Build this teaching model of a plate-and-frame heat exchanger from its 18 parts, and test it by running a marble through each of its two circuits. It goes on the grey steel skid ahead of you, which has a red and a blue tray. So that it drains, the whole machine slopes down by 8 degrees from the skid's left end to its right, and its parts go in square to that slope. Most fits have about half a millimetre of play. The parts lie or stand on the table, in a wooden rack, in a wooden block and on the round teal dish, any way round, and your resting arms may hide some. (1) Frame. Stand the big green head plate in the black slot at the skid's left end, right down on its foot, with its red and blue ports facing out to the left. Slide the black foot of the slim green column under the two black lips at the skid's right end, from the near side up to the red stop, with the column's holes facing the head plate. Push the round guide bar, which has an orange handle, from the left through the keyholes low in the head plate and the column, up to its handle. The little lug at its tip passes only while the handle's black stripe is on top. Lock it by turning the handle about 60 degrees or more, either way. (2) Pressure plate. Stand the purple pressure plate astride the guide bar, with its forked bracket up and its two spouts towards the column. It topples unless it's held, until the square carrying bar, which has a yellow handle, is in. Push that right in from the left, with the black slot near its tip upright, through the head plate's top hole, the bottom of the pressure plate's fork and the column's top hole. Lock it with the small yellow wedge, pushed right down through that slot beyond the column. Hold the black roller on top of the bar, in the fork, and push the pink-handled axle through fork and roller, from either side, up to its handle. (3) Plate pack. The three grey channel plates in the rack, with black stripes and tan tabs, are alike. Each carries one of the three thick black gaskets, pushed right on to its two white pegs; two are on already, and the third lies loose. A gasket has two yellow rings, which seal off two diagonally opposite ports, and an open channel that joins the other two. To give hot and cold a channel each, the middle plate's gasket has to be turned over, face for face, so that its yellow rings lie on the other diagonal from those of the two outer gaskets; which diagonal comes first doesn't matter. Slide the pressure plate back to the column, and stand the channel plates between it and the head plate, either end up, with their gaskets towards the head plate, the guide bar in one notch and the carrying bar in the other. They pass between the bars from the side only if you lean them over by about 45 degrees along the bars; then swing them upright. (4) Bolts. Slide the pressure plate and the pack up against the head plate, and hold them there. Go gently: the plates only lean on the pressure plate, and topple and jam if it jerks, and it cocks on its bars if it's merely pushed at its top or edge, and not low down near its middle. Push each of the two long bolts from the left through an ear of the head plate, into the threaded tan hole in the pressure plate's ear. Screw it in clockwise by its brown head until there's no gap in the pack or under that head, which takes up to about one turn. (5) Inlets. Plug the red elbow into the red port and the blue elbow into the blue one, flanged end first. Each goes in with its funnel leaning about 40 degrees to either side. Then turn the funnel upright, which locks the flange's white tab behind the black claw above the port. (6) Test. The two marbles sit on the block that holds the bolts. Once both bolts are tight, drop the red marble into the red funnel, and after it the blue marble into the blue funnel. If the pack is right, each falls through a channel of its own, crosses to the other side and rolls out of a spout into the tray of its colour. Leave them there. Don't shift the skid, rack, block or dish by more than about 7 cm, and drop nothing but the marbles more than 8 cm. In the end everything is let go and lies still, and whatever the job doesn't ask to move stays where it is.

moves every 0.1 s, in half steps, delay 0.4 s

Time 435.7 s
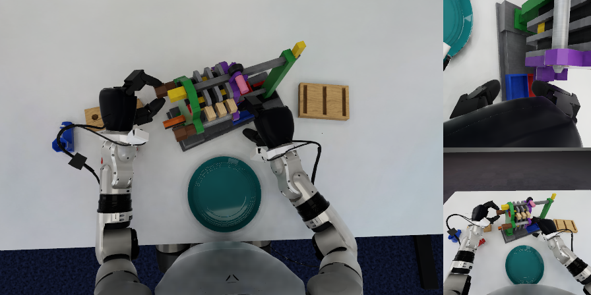C578 R514659300441573534472442576046e559645232 L467639308566549557495426568025e450640230

L502502496527508515490
L502502496519506511490
L500502496510504506490
L500500496504502504490
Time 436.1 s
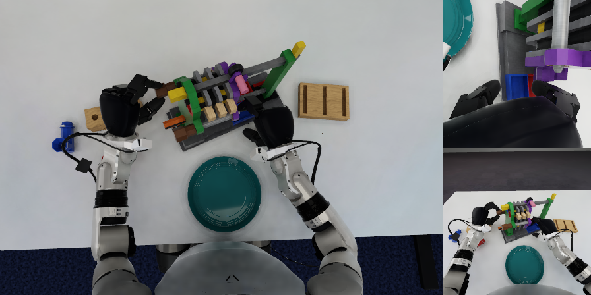C578 R514659300441573534472442576046e559645232 L467639308562540567508411545025e449638232

hold
hold
hold
hold
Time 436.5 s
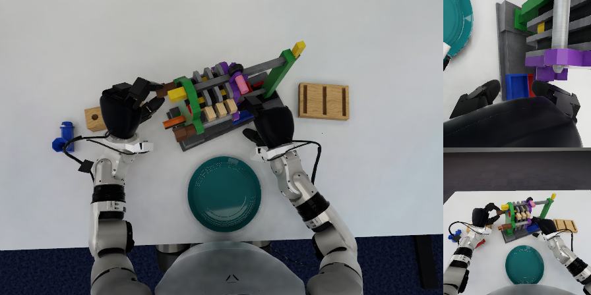C578 R514659300441573534472442576046e559645232 L467639308562536570512408537025e448637234

hold
hold
hold
hold
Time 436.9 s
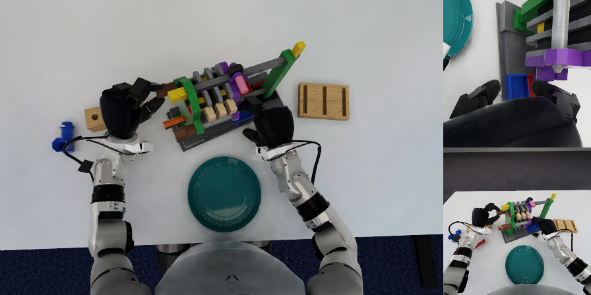C578 R514659300441573534472442576046e559645232 L467638308562537570513408537025e448637234

L502502500500502500514
L502502500498500500509
L502502500492500496521
L498498504486496493519
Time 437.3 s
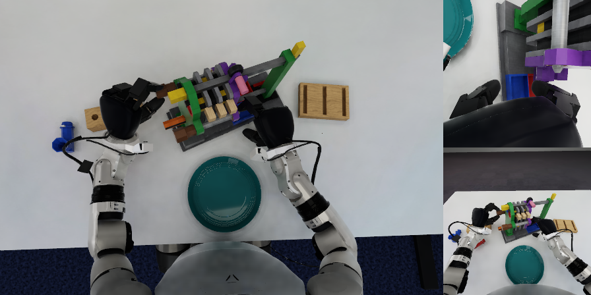C578 R514659300441573534472442576046e559645232 L467638308562537569513408537025e448637234

L490498504477492487518
L486496505469488482514
L486494505463486478511
L484492505461486478508
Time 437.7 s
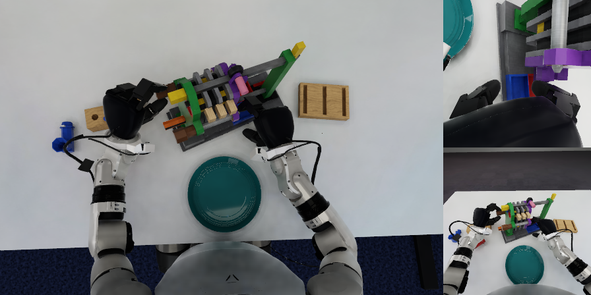C578 R514659300441573534472442576046e559645232 L469639307564541565515410541033e448638233

L484492505461486478506
L484492505461486478506
L484494505459486476505
L484494503459486478505
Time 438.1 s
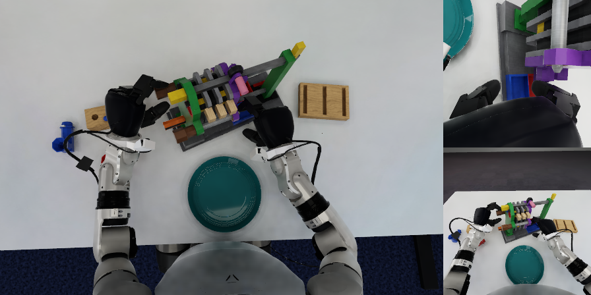C578 R514659300441573534472442576046e559645232 L470640307565547559507418557041e450640231

L484496503459486478505
L486496503459486478505
L486496505459486478505
L488496503459488478505
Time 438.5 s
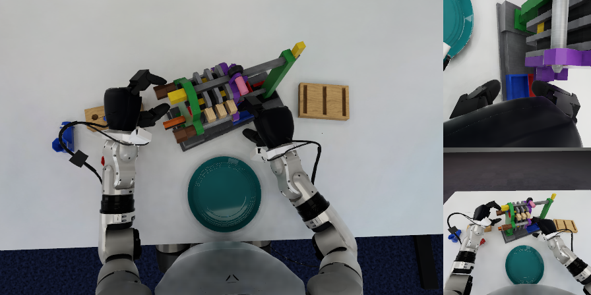C578 R514659300441573534472442576046e559645232 L469640307568554549496435576042e451641230

L488498503459488478505
L490500504459488478505
L490500504459486478505
L490500502457486480505
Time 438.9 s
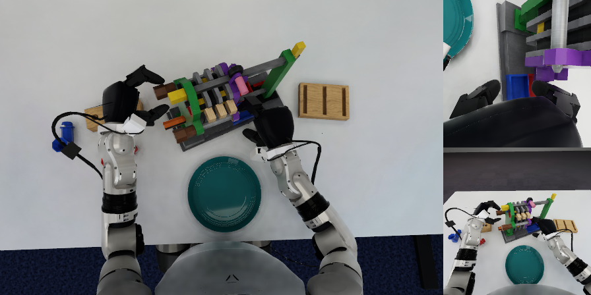C578 R514659300441573534472442576046e559645232 L468639307572557539486458589042e453640233

L488502501457488480505
L488506501455488480505
L488508501455488480505
L490506500455486480505
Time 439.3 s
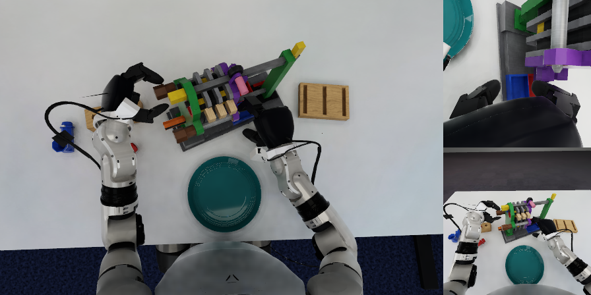C578 R514659300441573534472442576046e559645232 L469639307578556528479483596042e453637238

L490508500455488482505
L490508500455488482505
L490508500455488482505
L492508500455488482505
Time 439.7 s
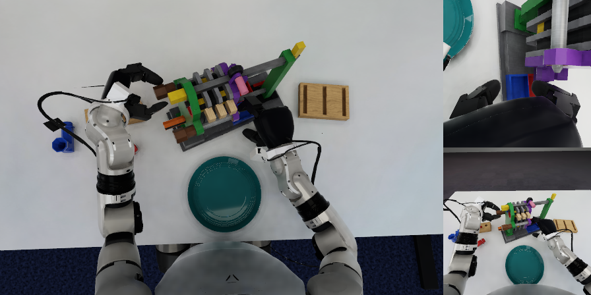C578 R514659300441573534472442576046e559645232 L468638307584552517474510596042e453632244

L490506500455488482505
L490506500455488482505
L490508500461488484496
L492508498465490486500
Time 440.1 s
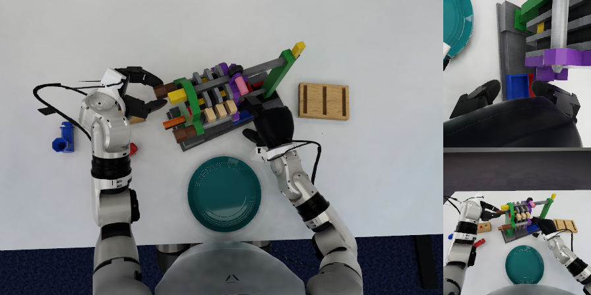C578 R514659300441573534472442576046e559645232 L468638307589545507473540588042e453624250

L492506498476492491477
L490504500486494495478
L492502502494496500473
L492496504498496502482
